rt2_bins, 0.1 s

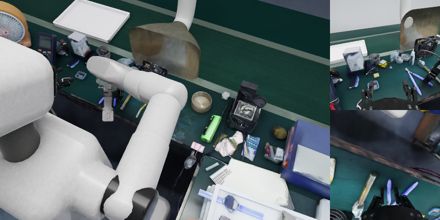R 407 141 23, 15 16 -98, -44 89 8, 24. L 362 329 139, 93 -26 -27, -28 -96 -3, 70. Camera -62 -342 966, 46 23 -86, 43 -90 -1

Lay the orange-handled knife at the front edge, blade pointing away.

0 127 120 142 126 131 126 139 128 128 128 128 128 128 0
